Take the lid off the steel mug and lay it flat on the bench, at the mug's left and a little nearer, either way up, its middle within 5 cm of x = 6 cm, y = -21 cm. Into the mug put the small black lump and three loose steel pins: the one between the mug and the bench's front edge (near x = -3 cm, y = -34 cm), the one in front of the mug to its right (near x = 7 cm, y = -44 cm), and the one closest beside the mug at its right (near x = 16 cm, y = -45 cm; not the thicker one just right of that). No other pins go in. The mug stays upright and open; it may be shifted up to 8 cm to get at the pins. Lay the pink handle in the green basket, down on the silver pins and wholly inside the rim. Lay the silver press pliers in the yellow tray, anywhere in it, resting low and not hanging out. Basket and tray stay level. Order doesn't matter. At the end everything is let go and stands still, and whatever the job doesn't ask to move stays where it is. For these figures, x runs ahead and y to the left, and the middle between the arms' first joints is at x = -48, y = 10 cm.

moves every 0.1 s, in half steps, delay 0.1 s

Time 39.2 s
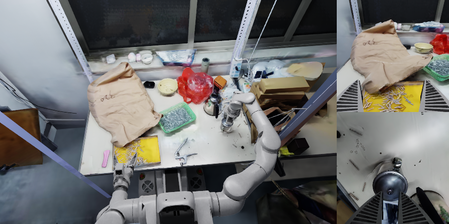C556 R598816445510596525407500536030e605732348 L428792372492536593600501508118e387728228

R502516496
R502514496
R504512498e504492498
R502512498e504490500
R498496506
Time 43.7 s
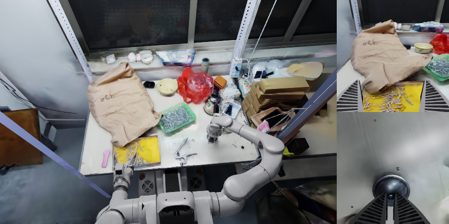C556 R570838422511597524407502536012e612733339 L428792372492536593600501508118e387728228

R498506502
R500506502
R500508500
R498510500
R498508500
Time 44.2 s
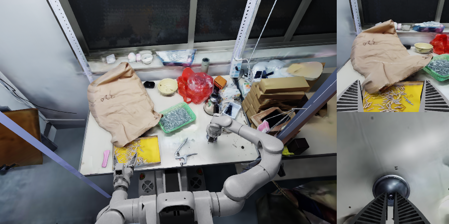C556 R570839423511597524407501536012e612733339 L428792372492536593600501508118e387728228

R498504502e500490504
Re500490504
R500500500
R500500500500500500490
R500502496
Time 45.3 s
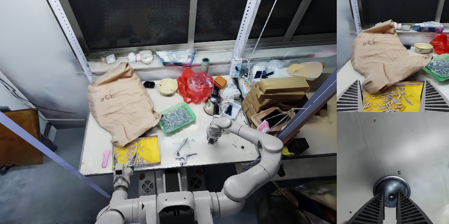C556 R571841421511597523407502536025e612732339 L428792372492536593600501508118e387728228

hold
hold
R502474498
R504450498
R512454500502514502500
R518470500502530504500
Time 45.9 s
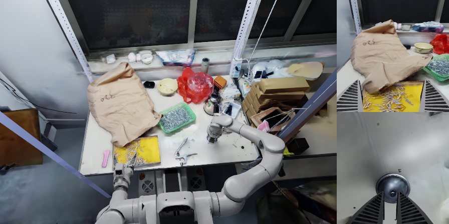C556 R571836420511597522407503537025e613731339 L428792372492536593600501508118e387728228

R524484495500538504500
R528488495500540504500
R530492493500540504500
R530494491498540504500
R530496489498540506500e506486496
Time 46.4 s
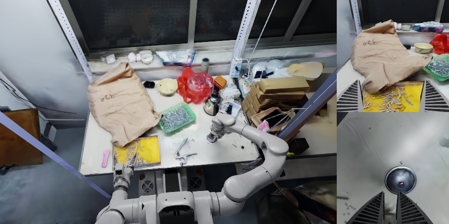C556 R577832419514597517424500565025e615730337 L428792372492536593600501508118e387728228

R532498489500540504500e508484494
R532488503502538504500
R528494497500538504500
R534502491500540504500
R534504491500540504500
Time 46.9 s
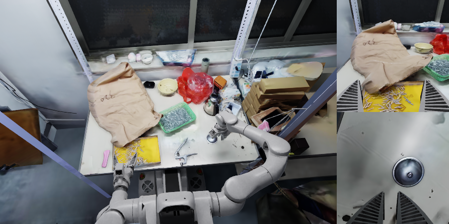C556 R584831416515598511450498587025e616728335 L428792372492536593600501508118e387728228

R536508487500540504500
R536510489500540504500e502488500
R536512489498540504500e502486500
R536498503502540504500
R536502499502540504500
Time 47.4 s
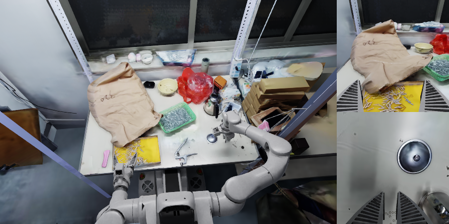C556 R592834412514599504484498599025e617727334 L428792372492536593600501508118e387728228

R540508491500540504500
R540512487500540504500
R538512487500540502500
R538512487498540502500e500496502
R538512489498540504500e500494502
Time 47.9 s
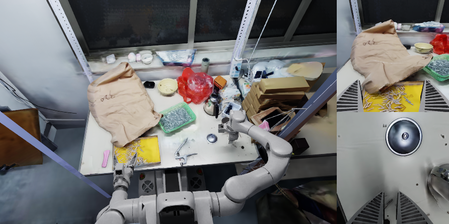C556 R600836409510599499519499598025e617728333 L428792372492536593600501508118e387728228

R526500503502522502500
R522500501502518500500
R522504495500524502500
R526506493500524500500
R520506494500516500500
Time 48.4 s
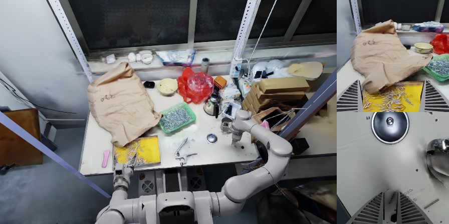C556 R605837408507600497540500592025e617728333 L428792372492536593600501508118e387728228

R516504496500512500500
R516504498500512500500
R516506496500514500500
R516504496500512500500
R516504496500512500500
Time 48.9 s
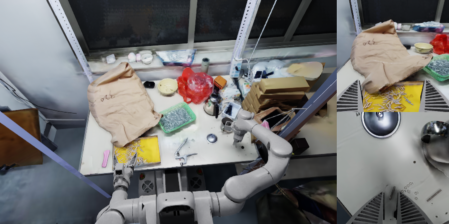C556 R608838406506600496549501587025e617728333 L428792372492536593600501508118e387728228

R514504498500512502500
R512504498500508500500e500492502
R508502498e500492502
R502494510
R502496508
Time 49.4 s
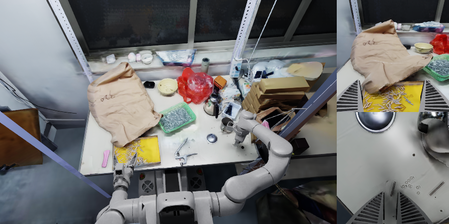C556 R610839405505600495555502584025e617728333 L428792372492536593600501508118e387728228

R502498506
R502498504
R502498504
hold
hold
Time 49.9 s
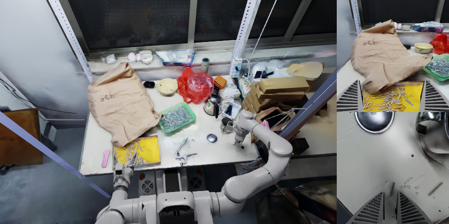C556 R610839405505600495555501584025e617728333 L428792372492536593600501508118e387728228

R500506504500496500496
R498512506500492500500
R496516504500492500500
R498514498
R502514496498496500500
R502516496
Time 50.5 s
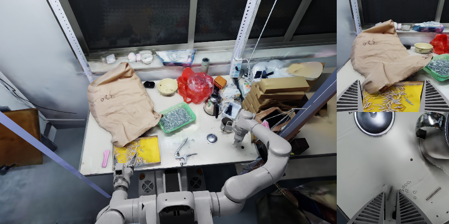C556 R609840408505600496552500586021e617728334 L428792372492536593600501508118e387728228

R500516496
R500514494
R500514494
R500510494
R498506494
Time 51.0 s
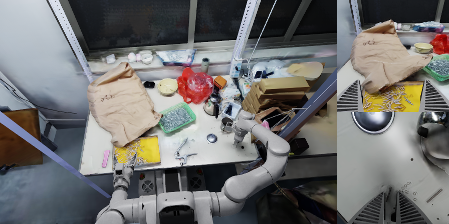C556 R610842408506600496551501586021e616729334 L428792372492536593600501508118e387728228

R498506496
R498506496
R496504496
R498502496
R498502496
hold
R500506498
R500508498
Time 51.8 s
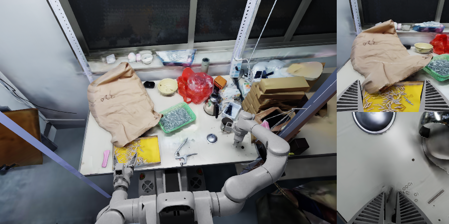C556 R609843407505600496551501586021e616730335 L428792372492536593600501508118e387728228

R500508500
R500506500
hold
R500502502
hold
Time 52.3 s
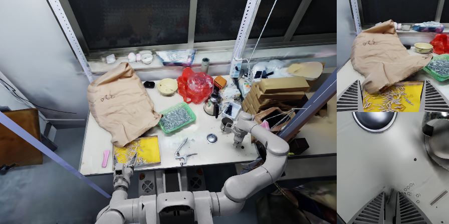C556 R609844407505600495551501586021e616730335 L428792372492536593600501508118e387728228

hold
hold
hold
hold
R500500502
hold
hold
hold
hold
R500500500
R500502500
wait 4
R500502500500498500479
R500502500500498500479
hold
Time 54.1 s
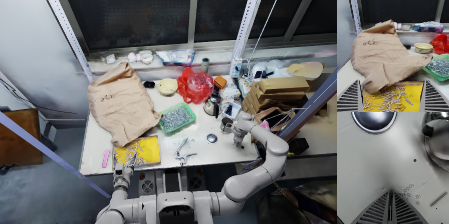C556 R609845407505600496550501586003e616730335 L428792372492536593600501508118e387728228

hold
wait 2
R502486500500498498509
R500472502
R494466508500490498500
R494470514500480498500
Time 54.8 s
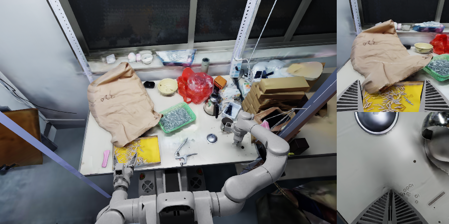C556 R609842407506600496548501588003e616729335 L428792372492536593600501508118e387728228

R487470522502470498500
R483466526502464496500
R479464527502464496500
R479464529502464496500
R481464530500462496500
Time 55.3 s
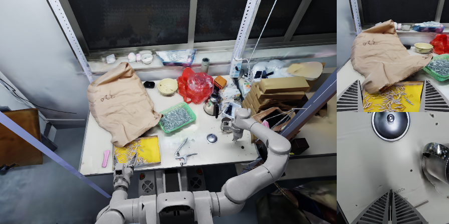C556 R607835412511599498522499597003e616725336 L428792372492536593600501508118e387728228

R481462532500462496500
R485458536502464494500
R487456536502464494500e492464516
R487456540500464496500e490462518
R483442556504462496500
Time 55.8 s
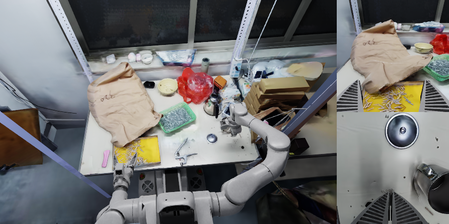C556 R603827419516599502489500599003e615721339 L428792372492536593600501508118e387728228

R487454554504462494500
R491464550502464494500
R493474554500464494500
R493480554500466496500e471480535
R493488538500478498500e479478525
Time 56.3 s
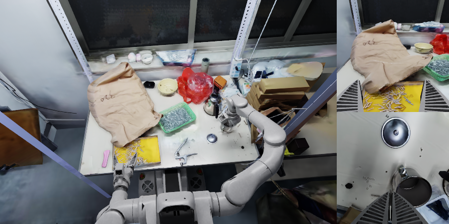C556 R602819433519598509455500589003e610716345 L428792372492536593600501508118e387728228

R491486536502484498500
R491492536502484498500
R495498530500484498500
R495500522500488498500
R494500518502490500500
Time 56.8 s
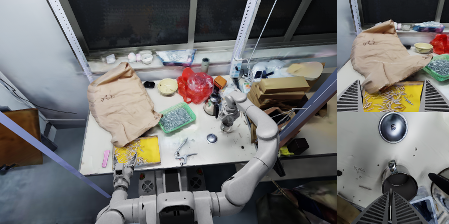C556 R601817441519597512444501583003e605714350 L428792372492536593600501508118e387728228

R496500516502492500500e488488510
R498500514500494500500e486488512
R492490520502494500500
R492494514
R496498510500496500500
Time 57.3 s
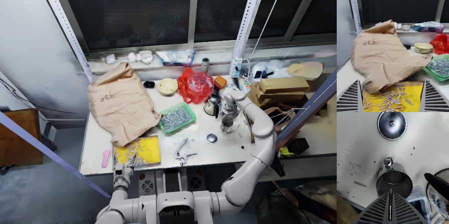C556 R600817443519597514440501580003e603713352 L428792372492536593600501508118e387728228

R498500510500494500500
R496502508
R496500504
R496498504
R496498504
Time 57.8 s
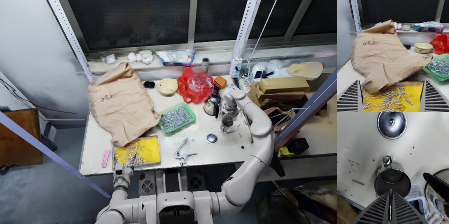C556 R600817445519597514437501578003e602714353 L428792372492536593600501508118e387728228

R498498502
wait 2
R498518502
R498540502
R500552498
R502548498
R504540500
R504524500
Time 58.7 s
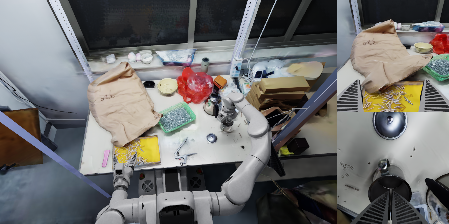C556 R599826445518597514437500578003e600718354 L428792372492536593600501508118e387728228

R502520500
R500520500
R500520500
R502516502
R502514502
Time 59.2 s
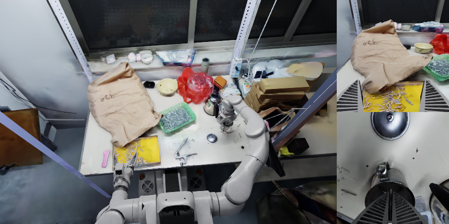C556 R599831445518597514437501578003e599721355 L428792372492536593600501508118e387728228

R502512500
R502512500
R502508500
R502506500
R502508502
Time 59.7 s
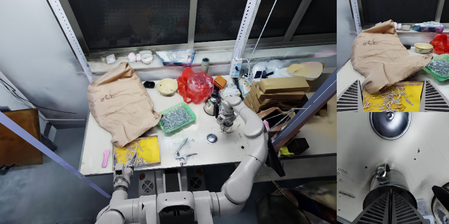C556 R599834445518597514437501578003e598722355 L428792372492536593600501508118e387728228

R502506502
hold
hold
hold
R500500502500500498514
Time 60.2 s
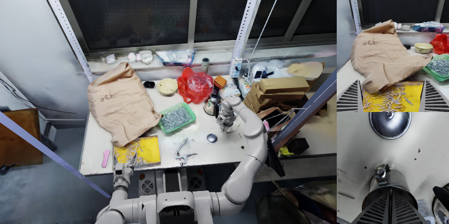C556 R599835445519597514437501578003e598723355 L428792372492536593600501508118e387728228

R500500500500500498508
hold
hold
hold
hold
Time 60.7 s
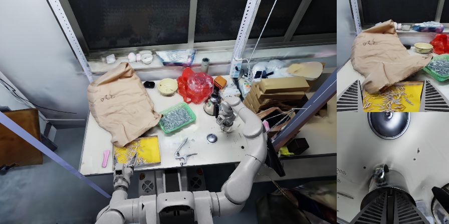C556 R599835446519597514437501578012e598722355 L428792372492536593600501508118e387728228

R502476500
R502452500
R504418504
R508398504
R532430513504496498500
R556470521508490496500
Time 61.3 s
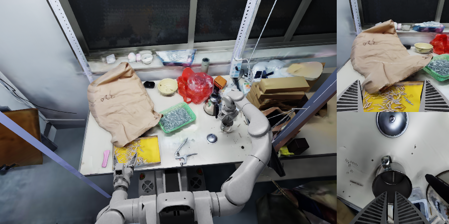C556 R601820446520597514437502577012e601716354 L428792372492536593600501508118e387728228

R570490518508488494500
R560516517508490494500
R550542515508490494500
R544554507506492494500
R536556495504492494500
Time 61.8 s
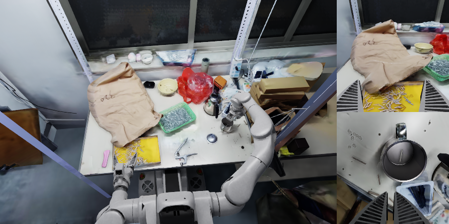C556 R615822451524594524430500571012e603716351 L428792372492536593600501508118e387728228

R528554489504494496500
R520548488502494498500
R518538488502496498500
R510524492
R508520494500498498500e508516492
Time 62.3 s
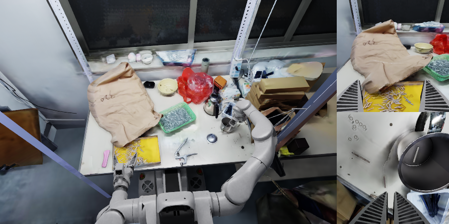C556 R621832450526592528426501567012e606720349 L428792372492536593600501508118e387728228

R508520494e508516490
R510524486500498500500
R508518492
R506514496
R506512496500500498500
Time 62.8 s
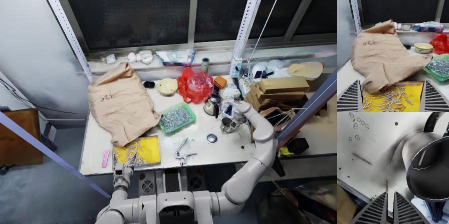C556 R623836449526592529425500566012e607723347 L428792372492536593600501508118e387728228

R506512496
R504512494
R504514494502498500500
R502510496
R502506496
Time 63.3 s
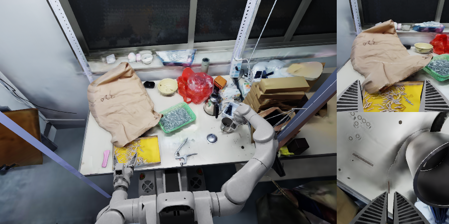C556 R624838448527591530424501565012e607724347 L428792372492536593600501508118e387728228

hold
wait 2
R506512502500500500507
R510518504500500500507
R506516502
R500514500
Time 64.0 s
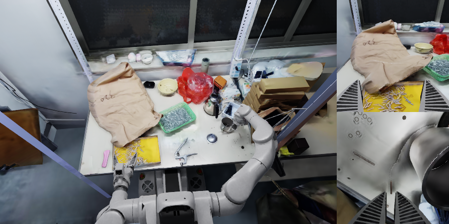C556 R626840449527591531425500566016e607725347 L428792372492536593600501508118e387728228

R500514502
R498510502
R496510500
R494510502
R492508502
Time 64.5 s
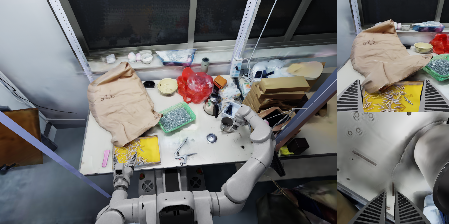C556 R628843449528591531424501566017e606727348 L428792372492536593600501508118e387728228

R492508500
R492506500
R492504502
R492504502
R492504502
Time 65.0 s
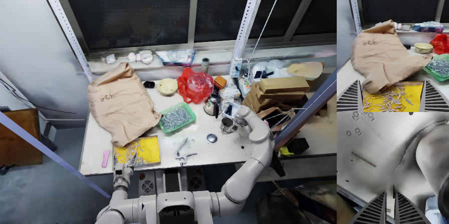C556 R628844449528591530424501565017e605728348 L428792372492536593600501508118e387728228

R492504502
R492504502
R492504502
R492504502
R492504502
R492504502
R492504502
R492504502
R492504502
R492504502
R492504502500500502484
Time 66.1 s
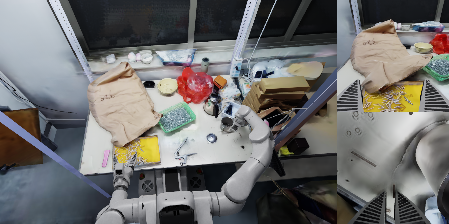C556 R628844449528591530424501565017e605728348 L428792372492536593600501508118e387728228

R492504502500500502484
R494502498
R494502498
R496502498
R494502498
R494502498
R494502498
R494502498
R494502498
R494502498
R494502498
R494502498
R494502498
R494486500498500500509
R492470500
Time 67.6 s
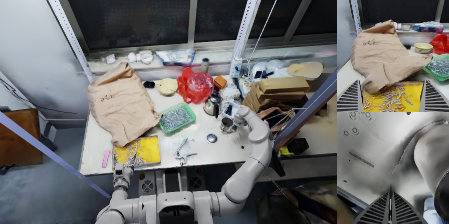C556 R627844449528591530424501565003e605728349 L428792372492536593600501508118e387728228

R480452510498500504500
R470440519494500506500
R462418509492500508500
R454404497490500510500
R444408481490500512500
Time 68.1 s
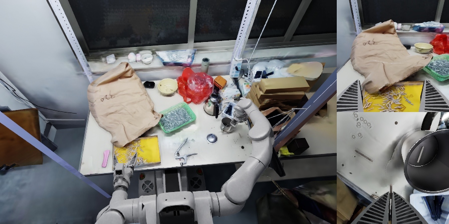C556 R620828449524594524424502566003e604721350 L428792372492536593600501508118e387728228

R437418471490498512500
R436450482494498510500
R446476497
R456490501498500502500e494506504
R464492501e492508506
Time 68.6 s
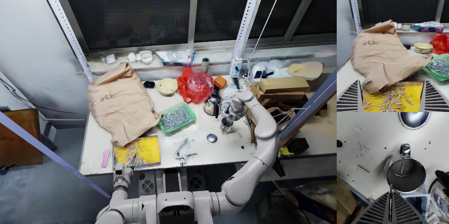C556 R608817446518596519424501565003e605715350 L428792372492536593600501508118e387728228

R484506494
R488504496
R484502498498502502500
R480502498
R482500500
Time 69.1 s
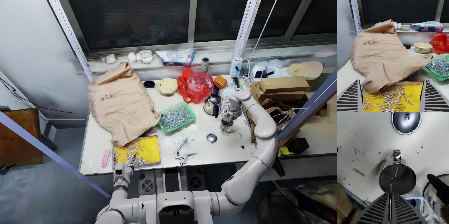C556 R604817445517597518424501565003e604716351 L428792372492536593600501508118e387728228

R482500500
R482500500
R482498500
R480498500
R484498502
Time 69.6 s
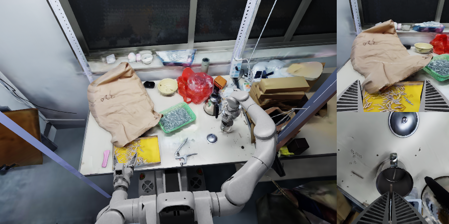C556 R601818445517597518425501566003e604716351 L428792372492536593600501508118e387728228

R490498502
R494498502
R494498500
R494498500
R496498500
hold
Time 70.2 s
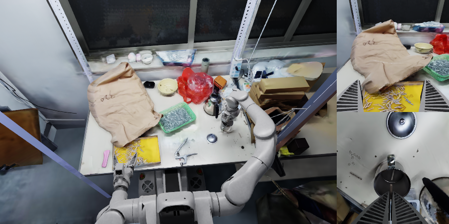C556 R600818445517597518425501566003e604716351 L428792372492536593600501508118e387728228

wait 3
R498520500
R498540500498498502500
R500552500
R502550498
R502542498
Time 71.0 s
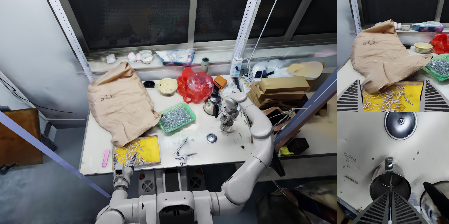C556 R599824446516597517424500565003e602719352 L428792372492536593600501508118e387728228

R504526500
R504522500
R504522502
R504522500
R506516500
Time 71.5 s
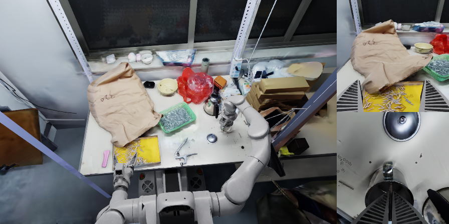C556 R599831445515597517424501565003e601722353 L428792372492536593600501508118e387728228

R506514502
R506514502
R504514500
R504510500
R506510500
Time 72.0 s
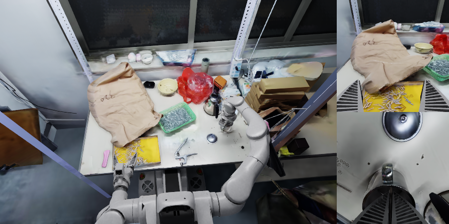C556 R598833445515597517424501565003e600723354 L428792372492536593600501508118e387728228

R506510502
R506508502
R506504502
R506502500
R506502500
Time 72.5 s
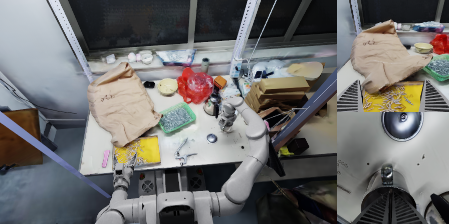C556 R599835446515597517424501565003e599724354 L428792372492536593600501508118e387728228

R504502500
R504502502
R504502500
R504502498
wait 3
R502500500500502500514
R500500500500500500509
hold
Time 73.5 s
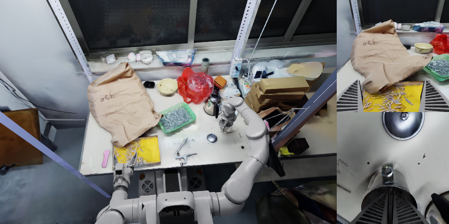C556 R599835446516597517424501565010e600724354 L428792372492536593600501508118e387728228

hold
hold
hold
R500474500
R500450500
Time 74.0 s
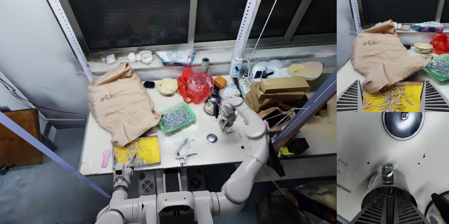C556 R599834445516597517424501565012e600723353 L428792372492536593600501508118e387728228

R504414498
R504394492
R519428474504492500500
R533472453506484498500
R541492441504482498500
